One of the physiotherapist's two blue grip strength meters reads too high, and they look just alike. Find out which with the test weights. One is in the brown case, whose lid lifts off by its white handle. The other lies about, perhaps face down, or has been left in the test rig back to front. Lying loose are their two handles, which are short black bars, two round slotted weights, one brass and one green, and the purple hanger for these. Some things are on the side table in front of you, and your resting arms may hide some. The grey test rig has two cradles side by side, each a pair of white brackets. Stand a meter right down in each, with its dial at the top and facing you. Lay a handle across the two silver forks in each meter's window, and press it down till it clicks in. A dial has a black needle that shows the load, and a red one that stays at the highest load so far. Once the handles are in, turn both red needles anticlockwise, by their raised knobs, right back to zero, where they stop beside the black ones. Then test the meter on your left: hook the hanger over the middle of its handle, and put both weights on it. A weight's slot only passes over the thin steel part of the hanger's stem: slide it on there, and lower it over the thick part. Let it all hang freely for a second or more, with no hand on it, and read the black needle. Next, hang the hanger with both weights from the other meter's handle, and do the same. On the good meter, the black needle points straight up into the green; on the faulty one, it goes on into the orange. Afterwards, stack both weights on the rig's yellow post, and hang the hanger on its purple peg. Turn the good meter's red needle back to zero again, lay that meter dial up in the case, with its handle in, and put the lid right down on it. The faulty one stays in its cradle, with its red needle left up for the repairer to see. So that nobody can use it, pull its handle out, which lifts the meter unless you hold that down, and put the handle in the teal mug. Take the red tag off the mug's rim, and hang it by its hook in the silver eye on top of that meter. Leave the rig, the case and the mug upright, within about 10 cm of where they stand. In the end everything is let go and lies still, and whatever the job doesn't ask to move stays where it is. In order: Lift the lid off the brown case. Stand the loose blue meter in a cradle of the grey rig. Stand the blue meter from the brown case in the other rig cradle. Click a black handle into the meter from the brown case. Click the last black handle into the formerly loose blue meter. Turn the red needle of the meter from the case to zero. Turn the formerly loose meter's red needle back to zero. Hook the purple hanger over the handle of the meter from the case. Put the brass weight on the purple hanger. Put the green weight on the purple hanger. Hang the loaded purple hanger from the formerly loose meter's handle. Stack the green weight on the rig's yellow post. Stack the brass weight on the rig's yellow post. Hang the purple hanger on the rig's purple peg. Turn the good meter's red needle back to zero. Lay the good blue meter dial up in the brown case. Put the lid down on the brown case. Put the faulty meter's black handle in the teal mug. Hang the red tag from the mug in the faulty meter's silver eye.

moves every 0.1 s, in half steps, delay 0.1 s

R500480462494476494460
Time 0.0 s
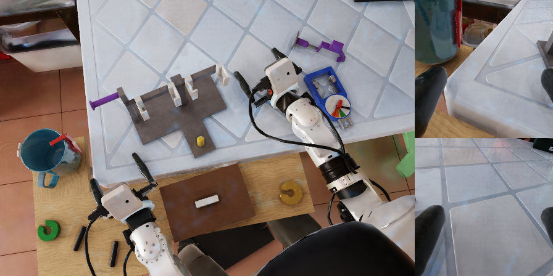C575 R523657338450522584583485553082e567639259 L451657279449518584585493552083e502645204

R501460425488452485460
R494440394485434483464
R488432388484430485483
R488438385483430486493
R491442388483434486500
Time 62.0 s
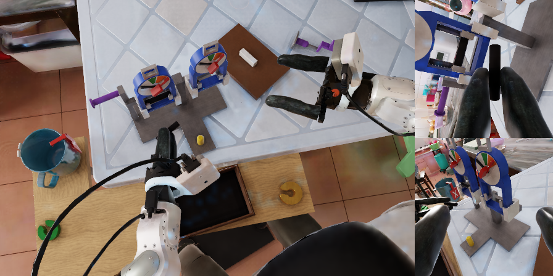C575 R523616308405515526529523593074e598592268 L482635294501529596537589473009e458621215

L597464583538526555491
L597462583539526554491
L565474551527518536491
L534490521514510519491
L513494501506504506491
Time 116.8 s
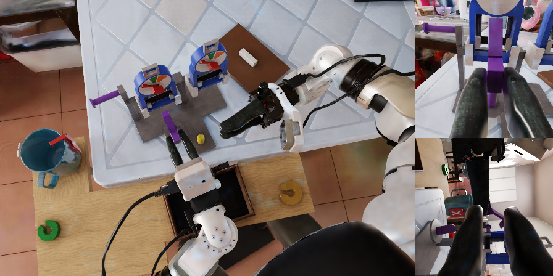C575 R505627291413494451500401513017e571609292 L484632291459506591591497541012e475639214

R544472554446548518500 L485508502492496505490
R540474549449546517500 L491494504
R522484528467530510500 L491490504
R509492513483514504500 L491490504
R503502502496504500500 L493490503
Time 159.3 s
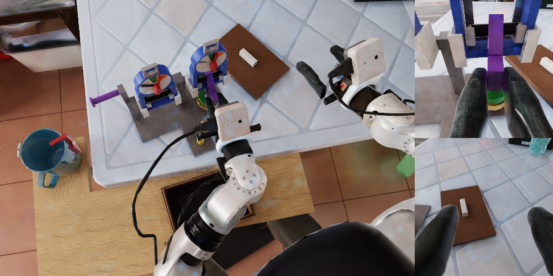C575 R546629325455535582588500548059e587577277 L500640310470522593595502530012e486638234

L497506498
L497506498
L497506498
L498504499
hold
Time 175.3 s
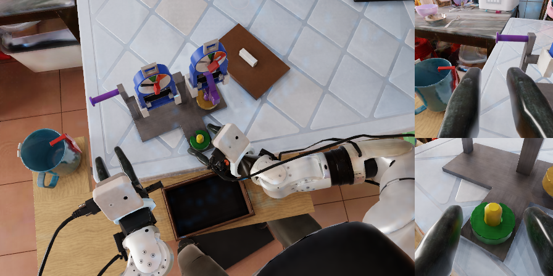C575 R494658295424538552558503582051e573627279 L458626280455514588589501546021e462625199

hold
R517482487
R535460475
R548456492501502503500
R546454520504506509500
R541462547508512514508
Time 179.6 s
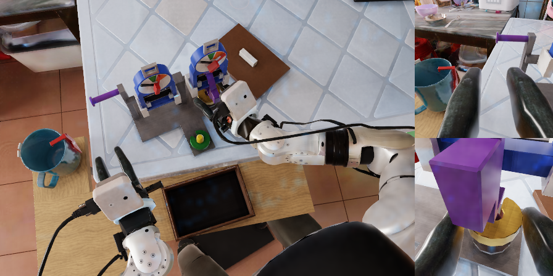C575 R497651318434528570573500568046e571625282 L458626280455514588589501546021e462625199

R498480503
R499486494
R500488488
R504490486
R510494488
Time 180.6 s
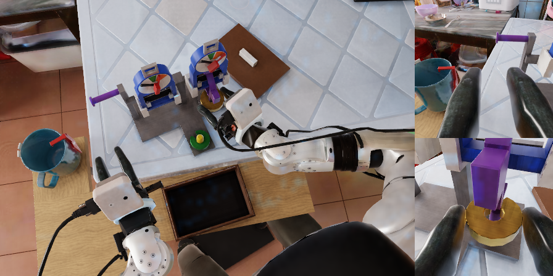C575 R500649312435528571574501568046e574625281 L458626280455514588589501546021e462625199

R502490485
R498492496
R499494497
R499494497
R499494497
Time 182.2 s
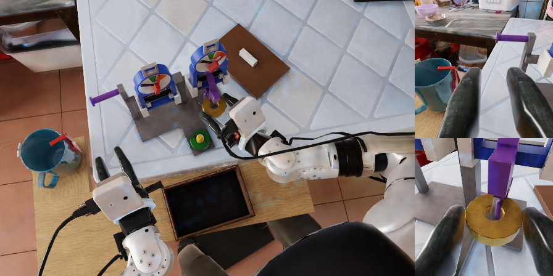C575 R500648309434526571573501568046e575625280 L458626280455514588589501546021e462625199

hold
hold
hold
hold
hold
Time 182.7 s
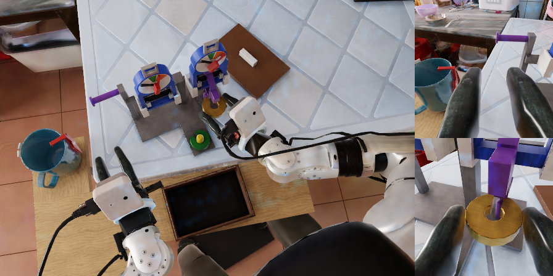C575 R500648309434526571573501568046e575625280 L458626280455514588589501546021e462625199

hold
hold
hold
hold
hold
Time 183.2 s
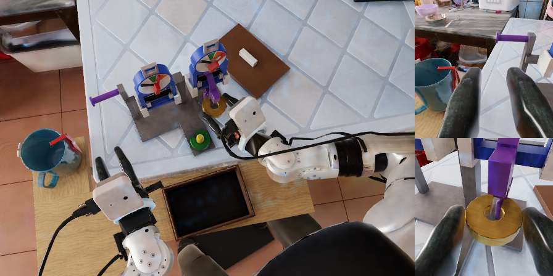C575 R500648309434526571573501568046e575625280 L458626280455514588589501546021e462625199

hold
hold
hold
hold
hold
hold
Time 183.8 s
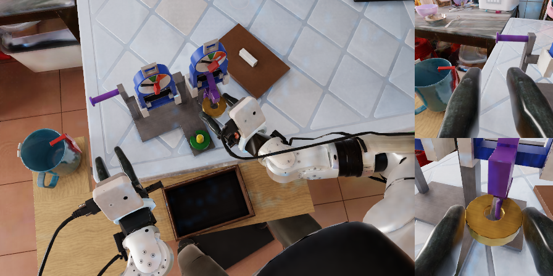C575 R500648309434526571573501568046e575625280 L458626280455514588589501546021e462625199

hold
hold
hold
R485504471500472500490
R470510443499446502490
R462514421499426502490
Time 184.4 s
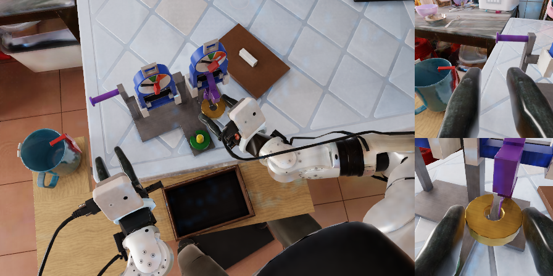C575 R499648307429526565567501574046e576624280 L458626280455514588589501546021e462625199

R459516415498422503490
R475510446499450502490
R486504477499478502490
R496500495
hold
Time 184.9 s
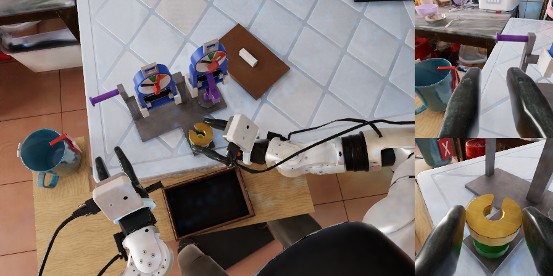C575 R494651295409526533535503594046e577621281 L458626280455514588589501546021e462625199

hold
hold
hold
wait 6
R500502500500498500490
R500504500500496500490
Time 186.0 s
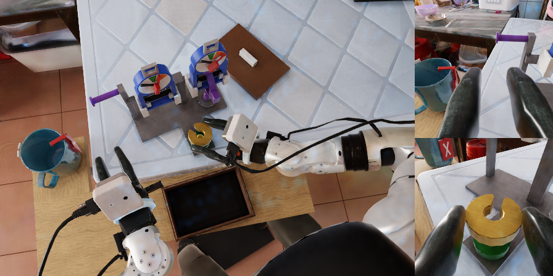C575 R493650295409525532534502594046e577621282 L458626280455514588589501546021e462625199

R500504500500494500490
R500504500500494500490
R500514500
R501524503
R502530501
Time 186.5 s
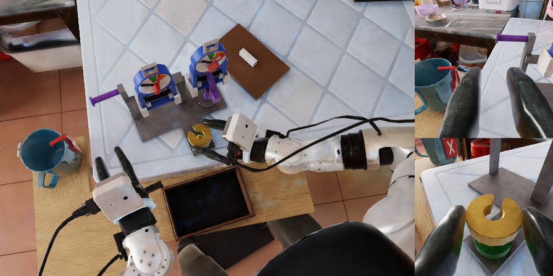C575 R493652295408525529531503595046e577621282 L458626280455514588589501546021e462625199

R501534498
R502526497
R504522498
R507522497500498493490
R507520497500500493490
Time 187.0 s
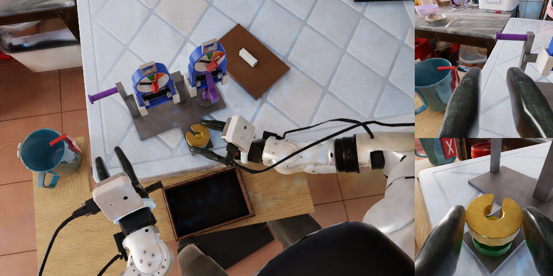C575 R492654295407521529530503595046e575624280 L458626280455514588589501546021e462625199

R507522497500500493490
R507520497500500493490
R507516497
hold
hold
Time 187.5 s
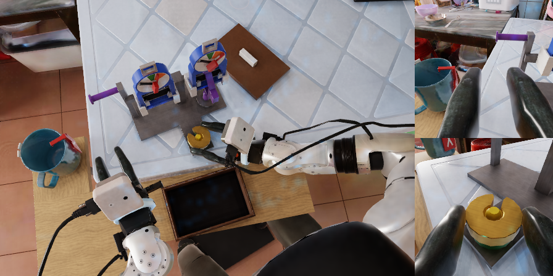C575 R492656295407524529530502595046e575624280 L458626280455514588589501546021e462625199

hold
hold
hold
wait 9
R500500500498500499514
R498500499500500500512
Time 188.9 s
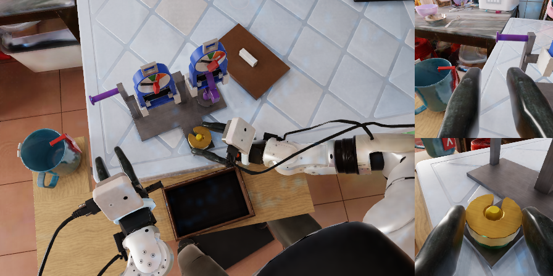C575 R493657295407524529530502595047e575624280 L458626280455514588589501546021e462625199

R498498499500500500510
R496494500
R496494500
R497496501
R518478495 L533520523494506498508
R538462489 L564540548489514498508
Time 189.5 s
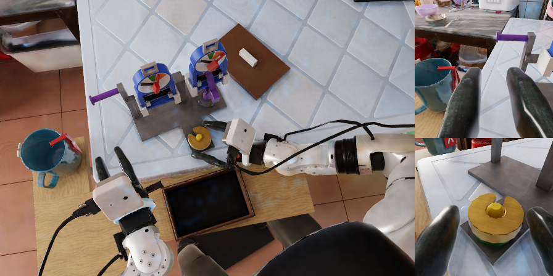C575 R494657295407525528530502595057e577623280 L458626280455514588589500545023e462625200

R555444518501514503500 L588560563482520498505
R554432549502526508500 L589572561477522499500
R559426575505536510500 L592572564477522499500
R560424581507538512500 L591570562478522500500
R560426581505536510500 L591568562478522500500
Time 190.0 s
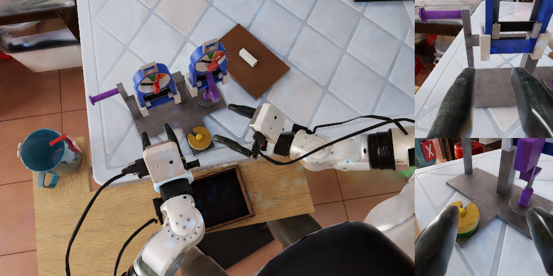C575 R506646302412523542543500590057e585613280 L477636294470525592595500531029e468634216

R562426585507538512500 L591568562478522500500
R562426585507538512500 L591566562478522500500
R565428584507538512500 L592564564481522500500
R567426585506538509500 L561542541487516501500
R567426588507538512500 L527524517493508503500
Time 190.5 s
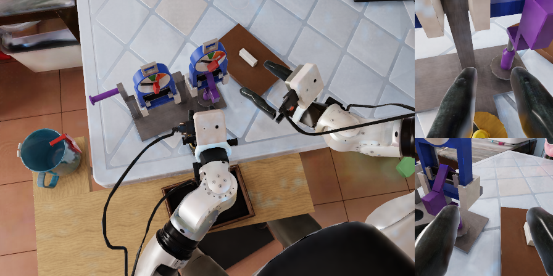C575 R520632319426517565566499575057e590601279 L496650308484538591599502516029e477637230

R567426588508540510500e506450494 L505504503
R570428587508540510500 L508494503
R548446562507528507500 L510494504
R525468535507514504500 L510494504
R511486516503506502500 L508494503
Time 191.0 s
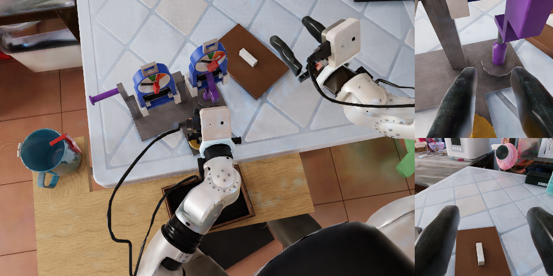C575 R532620334443511581582501558057e591591279 L497652309485540590599504515029e478636232

R509492513 L506496502
R508492510 L503496502
R506492509 L502496501
R505494508
R504496505
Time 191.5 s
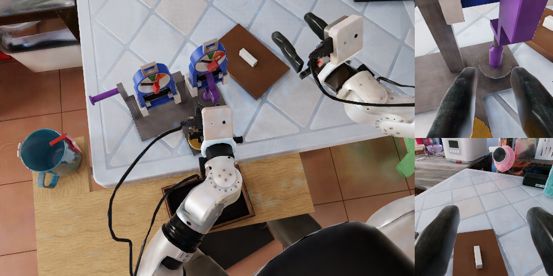C575 R533619335444510582583501556057e591591279 L498651309485539591599504514029e478636232

R502498504
hold
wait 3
L497510527501508498500
L494520553499514497500
L491522551500512500500
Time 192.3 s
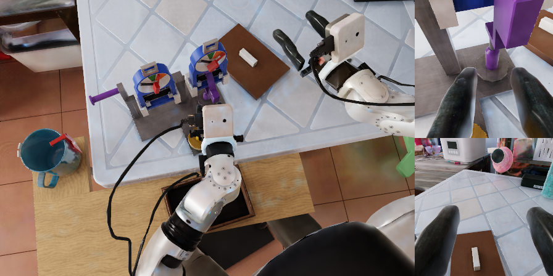C575 R533619336444510583583500556057e591591279 L498652312489539591599503510029e478636233

L490520534498506499500
L492512516
L495504511
L496500507502500501470
L495498504502500501470
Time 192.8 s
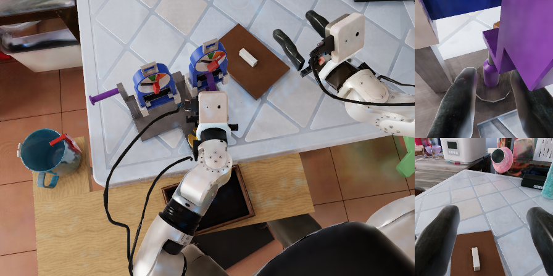C575 R533619336444510583583500556057e591591279 L497655317494540591600502506022e479634237

L496498502502500501484
L496498502502500501486
L496498502502500501486
L494498501502498501486
L497488498497496501490
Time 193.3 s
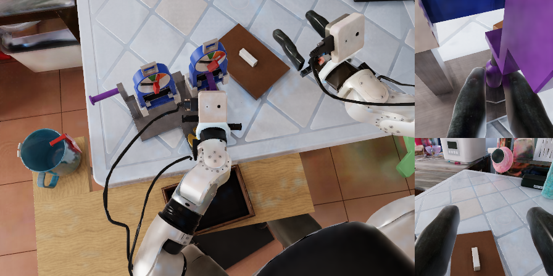C575 R533619336444510583583500556057e591591279 L497655318494540592600502505014e479634237

L499474494491494499490
L503476495492496497490
L506486494
L505496496
L506496499
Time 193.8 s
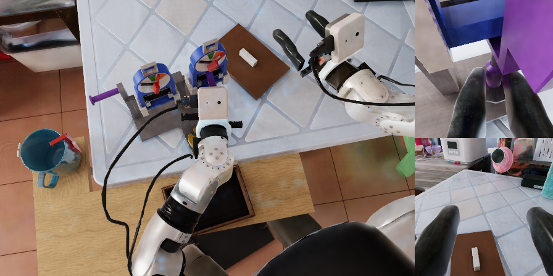C575 R533619336444510583583500556057e591591279 L497652317492543590600503508014e478633238

hold
hold
hold
hold
hold
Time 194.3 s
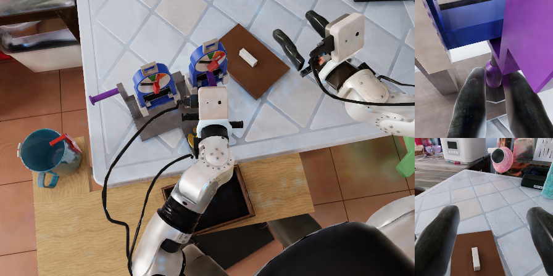C575 R533619336444510583583500556057e591591279 L497651317492543590600502508014e478633238

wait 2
L505500484
L513500468
L520500458
L521500456
L498476451
L471454446
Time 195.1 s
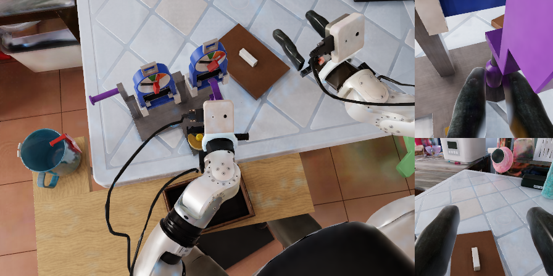C575 R533619336444510583583500556057e591591279 L500651310492543590600502508014e477635233

L448440443
L446438444
L427456451
L411470457
L393490467
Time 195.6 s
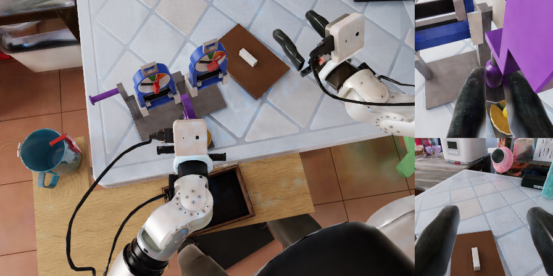C575 R533619336444510583583500556057e591591279 L486641298491543590600503508014e467631224

L390494475
L399514495501498498490
L404528510
L412546522
L406558521
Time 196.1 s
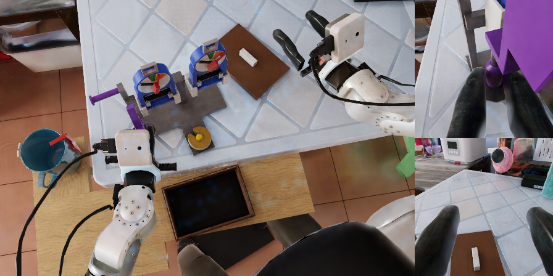C575 R533619336444510583583500556057e591591279 L466643296494544590600501507014e459625212

L438544512
L465522504
L486504500
L489502498
L489500498
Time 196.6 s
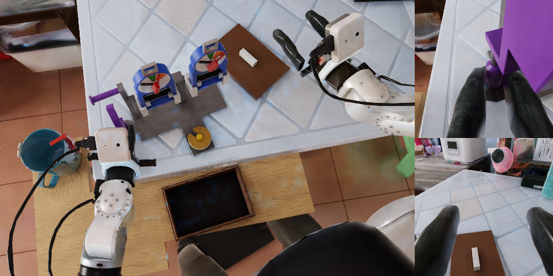C575 R533619336444510583583500556057e591591279 L458650298492544590600501508014e459625213

L489498498
L491500499
L493500500
L496500500
hold
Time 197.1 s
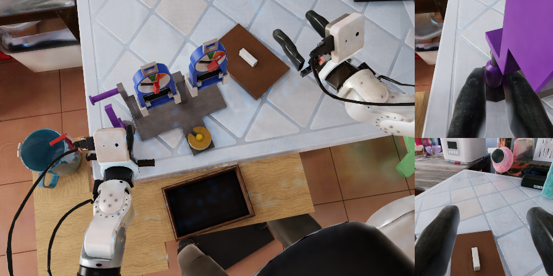C575 R533619336444510583583500556057e591591279 L457650298492544589600502508014e459625213

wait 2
L498500506501502498490
L494502513
L486502529
L482504543
L482508536
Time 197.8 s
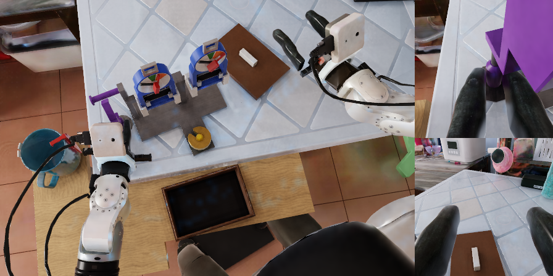C575 R533619336444510583583500556057e591591279 L455649301492542590600502508014e459625215

L487512525
L494510510
L497504508
L501514503
L502524504
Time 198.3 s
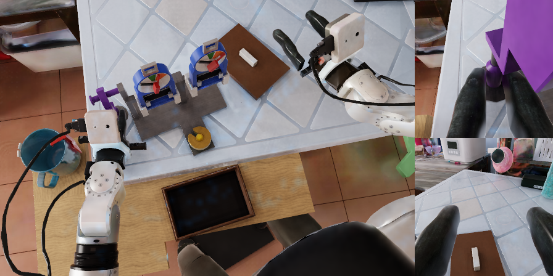C575 R533619336444510583583500556057e591591279 L452651306492543590600502508014e460625220

L503522502
L503516499
L503508499
L504504500
L504506500
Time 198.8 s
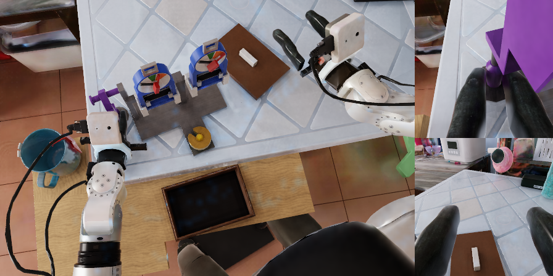C575 R533619336444510583583500556057e591591279 L452653306492543590600502508014e461626221

L506504502
L504504500
L504504500
L503502499
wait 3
L501502498498502499514
L501502498498502499508
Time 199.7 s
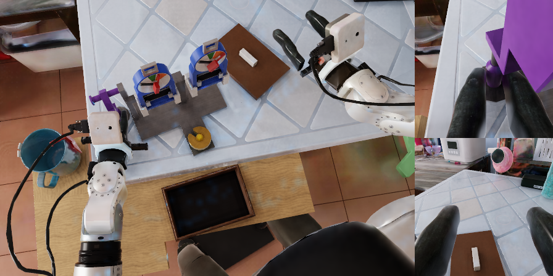C575 R533619336444510583583500556057e591591279 L453653306492543590600502508015e461626221

L500502500500502500505
hold
hold
hold
hold
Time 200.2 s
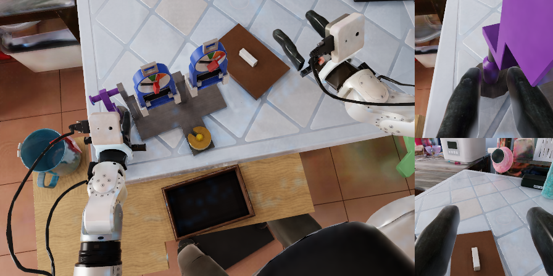C575 R533619336444510583583500556057e591591279 L453654306493543590600501507022e461626219

L501482465
L506464428
L531444422508494505500
L564436441518492509500
L572422472525488513500
L563416490526484519500
